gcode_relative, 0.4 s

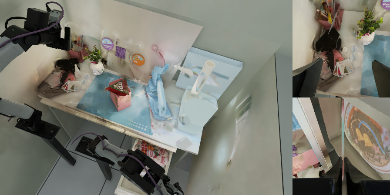R 39 -461 -35, 87 4 -50, -50 7 -86, 3. L 340 151 308, 81 7 -58, 8 -100 0, 87. Camera -215 -409 958, 54 10 -84, 33 -94 9

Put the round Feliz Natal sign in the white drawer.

T1 G91 G1 X-1.4 Y-7.7 Z-6.0 A-1.0 B-0.5 C1.7 S0.0
T2 G91 G1 X0.0 Y0.0 Z0.0 A0.0 B0.0 C0.0 S87.0
